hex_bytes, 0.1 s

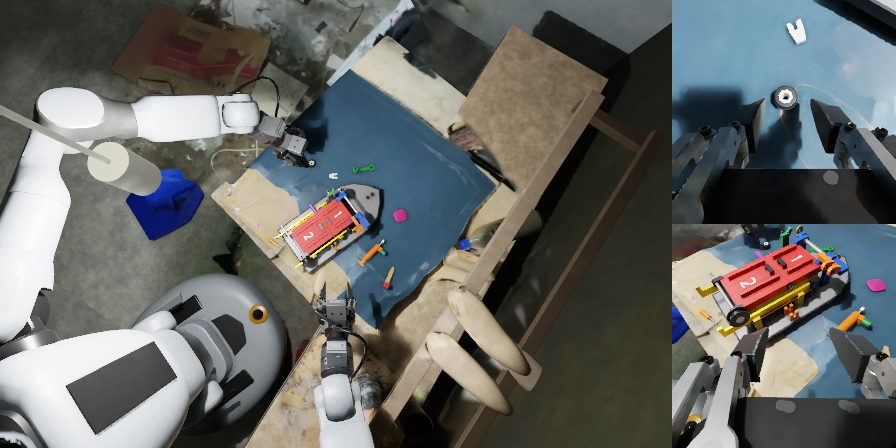R 4 951 -39, 0 63 78, 100 -1 1, 59. L -91 1075 351, 51 84 -16, -36 4 -93, 45. Camera 1087, 0 99 13, 100 0 0

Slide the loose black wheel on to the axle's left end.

8008008008008008006467F280182D7FA8037FD896
